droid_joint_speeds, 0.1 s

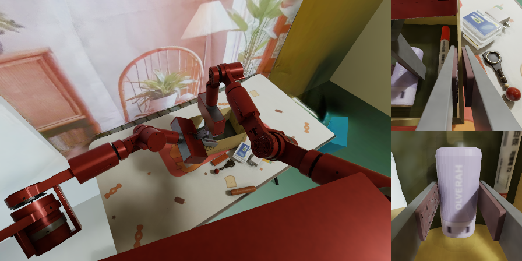R joints 155 -108 -63 -36 -32 96 87, 563 -213 45, 0 0 -100, -100 -5 0, 36. L joints -133 -114 165 -44 -62 33 37, 482 -204 92, 8 -79 -61, -100 -5 -6, 4. Torso joints 512. Base. Head -17 51. Camera 111 -17 691, 59 -18 -79, -29 -96 0

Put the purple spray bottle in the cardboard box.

[0.00, 0.01, -0.01, 0.09, 0.01, -0.07, 0.03, 0.73, 0.00, 0.00, 0.00, 0.00, 0.00, 0.00, 0.00, 1.00, 0.000, 0.000, 0.000, 0.00, 0.00, 0.00]
